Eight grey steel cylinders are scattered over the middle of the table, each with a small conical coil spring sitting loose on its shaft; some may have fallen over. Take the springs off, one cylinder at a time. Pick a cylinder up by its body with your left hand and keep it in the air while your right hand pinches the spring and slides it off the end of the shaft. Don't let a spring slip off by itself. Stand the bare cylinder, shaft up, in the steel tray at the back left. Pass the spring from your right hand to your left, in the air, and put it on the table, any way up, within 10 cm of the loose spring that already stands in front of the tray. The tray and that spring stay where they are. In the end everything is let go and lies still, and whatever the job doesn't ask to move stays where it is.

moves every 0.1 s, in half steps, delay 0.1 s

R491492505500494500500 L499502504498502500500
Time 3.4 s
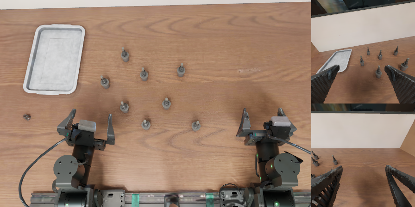C571 R570681310503511599600498497096 L447683310511512599598515488096

R481484508500488500500 L499504506496504499500
R451462522502472502500 L496508516494508497500
R427436531505458505500 L497510526494514497500
R401422543507444505492 L500520532492518497500
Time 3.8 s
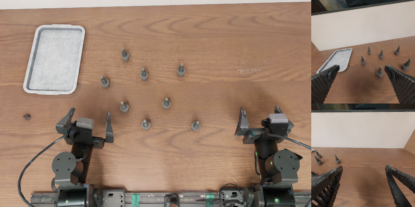C571 R565679313494511599600498507096 L444684313510514599598514488096

R389424548507436507492 L506530533488522496500
R382442551505432507486 L508532531488524496500
R384454551505432507490 L506528533490524497500
R384464551503432506485 L505524537492524497488
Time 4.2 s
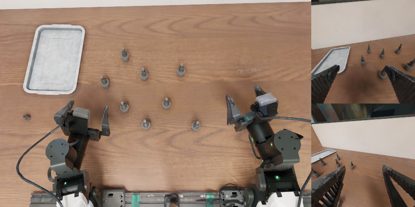C571 R549670323463507593593500537079 L443690320517520596598510481096

R382470553503432506490 L502518543494522497488
R380472555503430506485 L499514552496524497482
R377476556503428506490 L496506562500524500487
R374478556505424507485 L497520568498524500482
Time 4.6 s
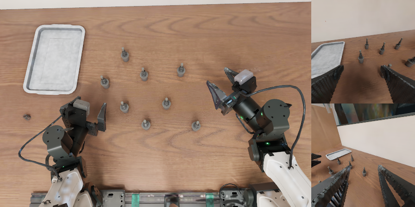C571 R534669333438507578578501562062 L442697325525527593596504473075

R369484557505422507490 L499530570498524500488
R368496549503418506485 L501542571500520498482
R369506543503414506489 L503550567500518498487
R379520526503416504487 L507550553500514498494
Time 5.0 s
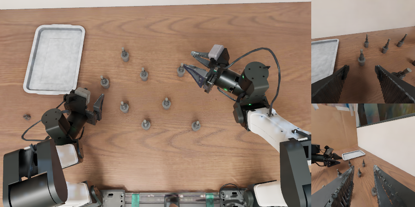C571 R512669347410503544544501590039 L441708337534532588593500464048

R391532514504418503492 L512542544502512500500
R412536496504428503500 L512524534506510501500
R431536491506438503500 L512514528506510501500
R451530485504454501500 L510500519506508503500
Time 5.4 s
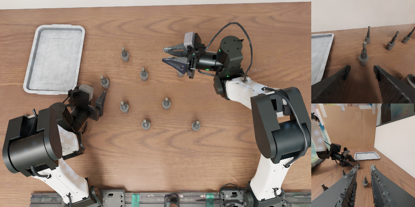C571 R498675352401501513513500599032 L441715341536533587592498462048

R467522488502466500500 L508492515506508503500
R479510489502478500500 L506488513508506503500
R487506494500486500500 L506488513508506501500
R490504497500492500500 L506488513506506501500
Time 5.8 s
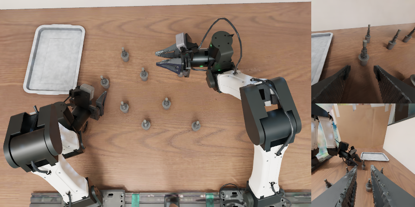C571 R494678350400501497497498600032 L442716342537533587592499461048

R490504499 L506490513506506501500
R490504501 L507490511506506501500
R490504503 L505496505
R492504501 L504498503
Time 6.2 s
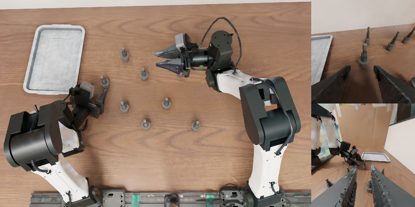C571 R493678350400501495495498600032 L442715343539531587591500459048

R496504501
hold
hold
hold
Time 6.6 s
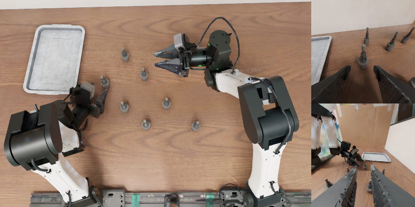C571 R493678350400501494494498600032 L443715343539531587591500459048

hold
L499502504
L503506508
L510514519
L514524528
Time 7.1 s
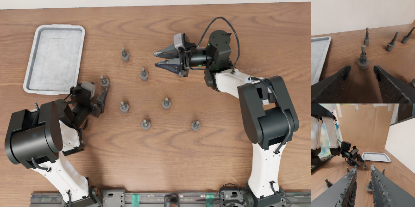C571 R492678350400501494494498600032 L443715344540530586590501457048

L512528532
L506530533496492499500
L499524526496490499500
L495518520496490499500
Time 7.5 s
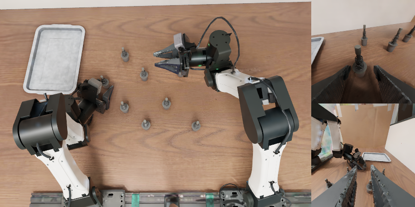C571 R492678350400501494494498600032 L447719349543530585589502455048

L490510511496490497500
L489506507498490498500
L489504505498490498500
L490506503496492497500
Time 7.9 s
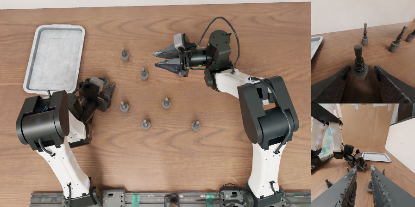C571 R492678350400501494494498600032 L448721351542529586590502456048

L492504503496492497491
L490504503496492497491
L492504501496494499482
L494502499498496500482
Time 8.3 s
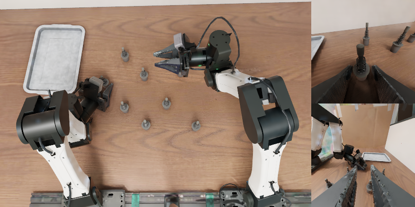C571 R492678350400501494494498600032 L447721351540530587591501458032

L496502499498498500482
L498502500498498500483
L500488500498500500491
L500474500498500500491
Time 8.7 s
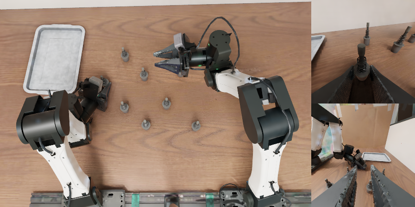C571 R492678350400501494494498600032 L447721351540530587591501458026

L500436498500502500491
L500398498504506501490
R488502500 L515364496512518502490
R476502501500496502500 L531350492518530502490
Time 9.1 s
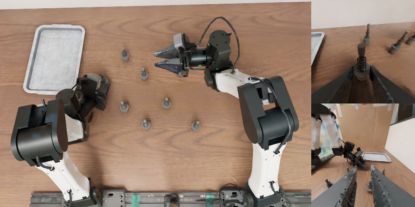C571 R492678350400501494494498600032 L447716350540537584591496459026

R446502499 L558358488522548503490
R422502496500496500500 L577366482524562503490
R418496497 L592386490524564503490
R423494502504504503500 L599400501526562501490
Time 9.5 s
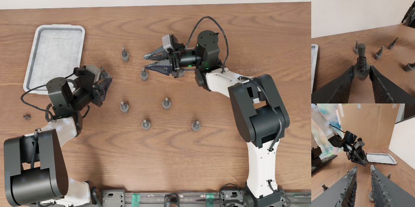C571 R480679347401501487487501599032 L455699347557538573580493441026

R450496511506506503500 L584422509526548501490
R468500514504508503500 L561440510522534501490
R486498514502510500500 L536462505516522500490
R494496513502508500500 L522474501512516500490
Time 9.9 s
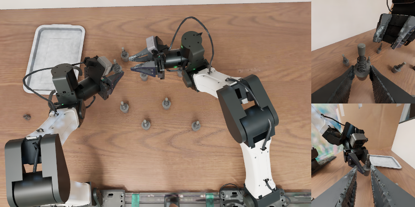C571 R474679347401500487487500599032 L465692349568534565570498429026

R498496512504508501500 L514480500510512499490
R501492510506506503500 L512480500510512499490
R501494510506506503500 L512478500510512499490
R501496508504506501500 L510482499508510499490
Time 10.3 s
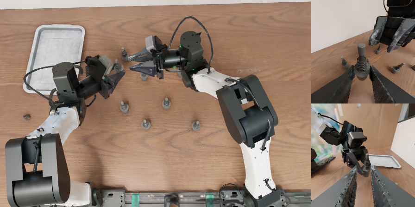C571 R473679348401500489489500599032 L466690349570533564567499426026

R501496508 L508488499506506499490
R501496504 L504494499
R502496502
R502496500
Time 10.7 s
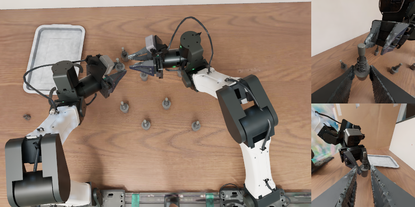C571 R473679349400500491491500600032 L467689349572531562565501424026

R500496500
R500496498
R500496498
R500496498
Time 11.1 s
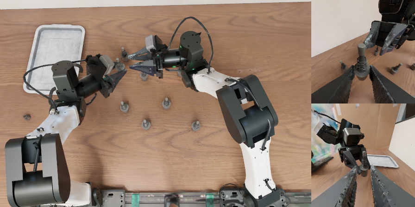C571 R473679349400501491491499600032 L467689349572530562565501424026

R500496498
R500496498
R502496498
R492494497502498502500
R482492498
R462492497
R444494497
R448504499
R459516503
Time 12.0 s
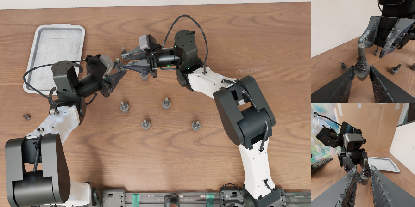C571 R466675347401499489489495599032 L467689349572530562565501424026

R479526509494504499500
R490526511494504499500
R495524509
R495522507
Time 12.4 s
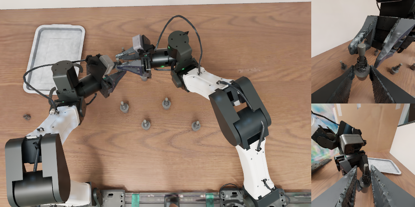C571 R464676347400499490490496599032 L467689349572530562565501424026

R495522505496500499495
R495520505496500499495
R496518503496500497490
R498508502498500500490
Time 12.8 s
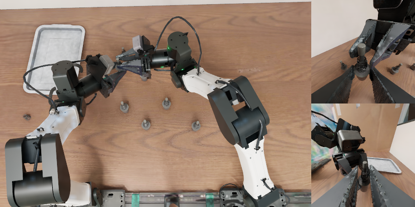C571 R464678348400499491491497600025 L467689349572530562565501424026

R498500500500500500490
R498500500500500500491
R498494500500500500492
R498488500500500500493
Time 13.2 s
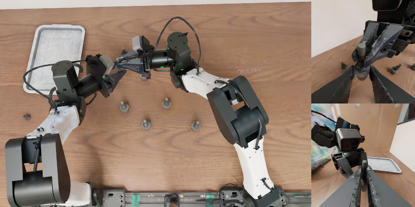C571 R464678348400499491491498600015 L467689349572530562565501424026

R500468500500500500493
R502450498498500500495
R503426496502500500505
R505402495 L503500496
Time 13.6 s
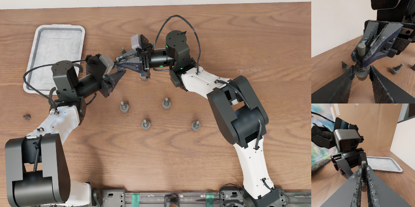C571 R463678349400502491491503600014 L466689350571531563566502425026

R505386493511500506500 L503500496
R505374493517500508500 L505502495
R507384493517500510500 L505502495
R507402491517500508500 L505502495
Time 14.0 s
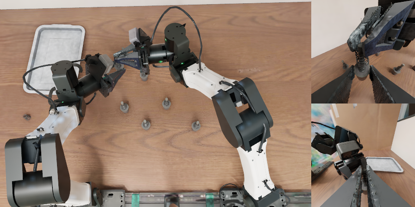C571 R463671349401502490490505599014 L466688350571530564566502425026

R507428491511500506500 L505502495
R507448491507500505500 L503502496
R507454491507500505500
R507456491508500503500
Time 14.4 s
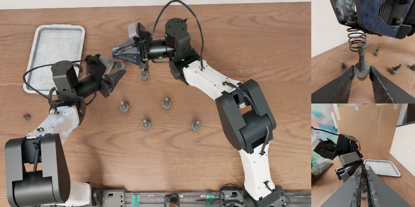C571 R463666349400501490490502600014 L467689349572530563566501424026

R507456491510500503500
R507456491509500505500
R507458491509500505500
R507472495508500503500
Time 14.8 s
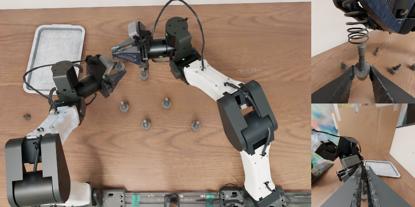C571 R463662348400500490490500600014 L467689349572531562565501424026

R504490497
R502504500
R502508502
R502508502
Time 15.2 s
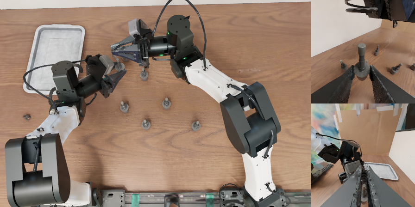C571 R463659348400499490490498600014 L467689349572531562565501424026

R502508502
R500508500
R500508500
R500508500
R500508500
R500506500
R500506500
R508512501492500499500 L486500500500496500490
R514516500486502498500 L472502498500492502490
R514524498468502500500 L432502507500482502490
R516526500453506502500 L394500520502470500490
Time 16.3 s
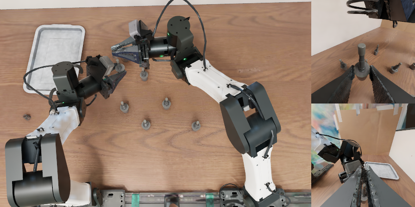C571 R464661347400499490490500600014 L466690349571532563566500425026

R510528503435508501500 L365498545504458501490
R503536506419512501500 L358502564502452500490
R497536508413514503500 L356512584498448500490
R491542509407514502500 L351512601498444498490
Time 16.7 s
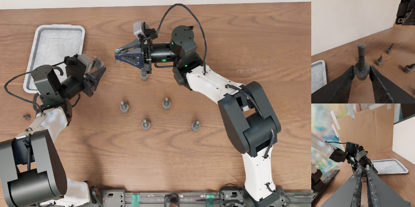C571 R466664347400495494493525597014 L447691354557531576579501439026

R485546508405514503500 L348506611502442498490
R479548505407512504500 L347506615502442498490
R477554505405512503500 L347508615501440496490
R477560507405514503500 L345510615501438496490
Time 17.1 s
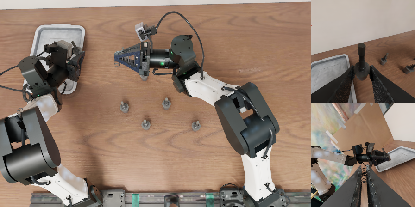C571 R464667347400492503497565576014 L424694372534531589593502464026

R477564507405514503500 L344512614503436496490
R475566507407514504500 L342516612502436498490
R477564507411514504500 L346526609502436498490
R477562507413514503500 L351536603502436498490
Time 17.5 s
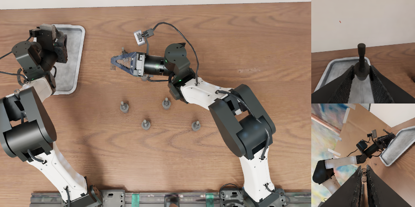C571 R461672346401493510499588547014 L407697389513531594599502486026

R481560508425512502500 L380558583503446496490
R483558506433512501500 L407576564503454496490
R489554507447510501500 L436574544503464496490
R491550505460508499500 L451562536502472498490
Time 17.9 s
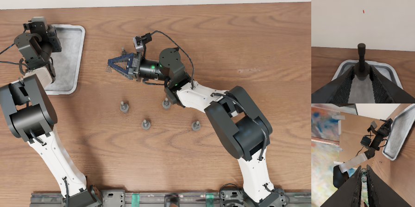C571 R458675346402495517498599516014 L393708401492532594600501508026

R494546503472504498500 L464534529506480499490
R496544501480504497500 L472512527508484501490
R494542501486502496500 L479498521508488501490
R494542499488502496500 L480494517508490501490
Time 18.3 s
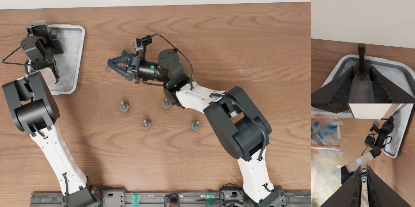C571 R458676347402496519497600506014 L390716404486534593599501515026

R494540499490502497500 L480494513508492501490
R496532499492500497500 L482496512506492499490
R498516500 L482498512506492499490
L482498512506492499490
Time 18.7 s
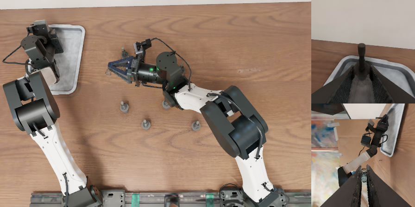C571 R457681347402499519499600502014 L389716404485532593599501515026

L485500508504492501490
L489500505
L494496503
L496496501
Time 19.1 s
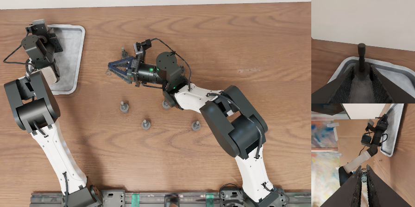C571 R457682347402499520499600501014 L387716405482531593598501519026

hold
hold
hold
L502508500
L504516503
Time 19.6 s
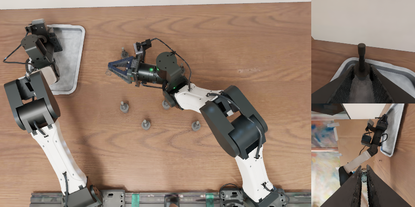C571 R457681347402499520499600501014 L387715406481530594598501519026

L504522501
L504524501
L504518501
L504512501
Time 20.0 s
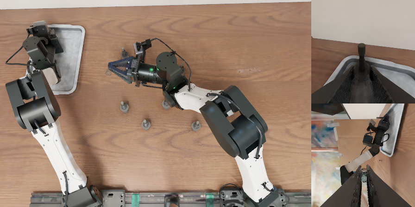C571 R457681347402499520499600501014 L387719406481530593598501519026

L504506501
L504502501
L504502501500502500514
L504502501500502500514
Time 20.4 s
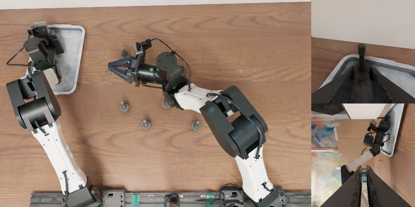C571 R457681347402499520499600501014 L387719406481530594598501519029

L504502501498502498509
L504510499
L505494495
L505478493
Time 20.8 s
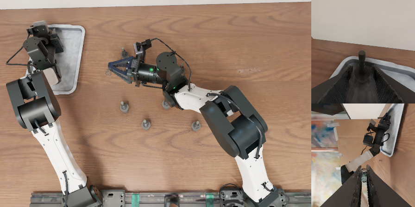C571 R457682347402499520499600501014 L387718406481529594598501519038

L507432477
L509384461
L526352427502506502500
L539344402501512504500
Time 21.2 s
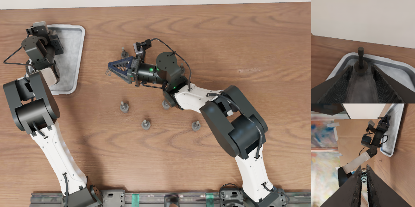C571 R457682347402499520499600501014 L389711401482534592598500519038

L557378376494518503500
L569416364488524502500
L572440354485526504500
L572448352485528504500
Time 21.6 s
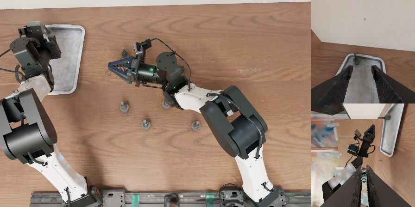C571 R457682347402499520499600501014 L400694381490540591599500510038

L574448351485530506500
L578446353487532506500
R490500503 L588450356487532506500
R477498505 L595456361487534506500
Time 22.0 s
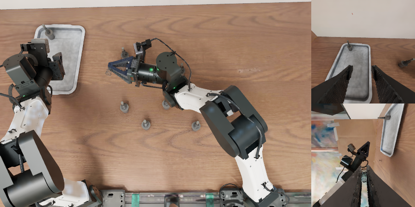C571 R457682347402499520499600501014 L411687360501549587600501499038

R448494511 L607466379487534504494
R423488516 L616474399487536504494
R421486518 L615492437487532504495
R429488519 L605506466490528503500
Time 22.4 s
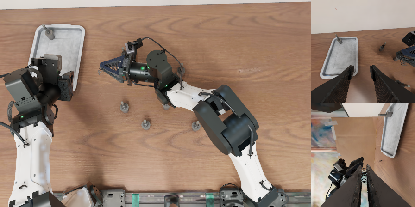C571 R449682348401499517499600501014 L427680341513557581599501484033

R453490520500508502500 L573520485492518501500
R469488518502508502500 L542522491492508501500
R484490516500508500500 L515518492494500501500
R490490513500506500500 L505518491494498501500
